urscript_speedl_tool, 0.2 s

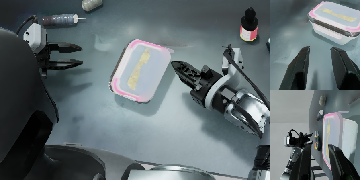R -61 614 289, -72 16 67, 13 99 -10, 22. L -283 632 353, 92 39 6, 8 -2 -100, 29. Camera 715, -22 90 37, 97 23 0

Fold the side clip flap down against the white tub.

speedl(in_tool([0.020, -0.042, -0.016, 0.00, 0.10, 0.01]), a=5) # right
rq_move(186) # right
speedl(in_tool([0.001, 0.001, -0.019, 0.00, 0.00, 0.00]), a=5) # left
rq_move(161) # left
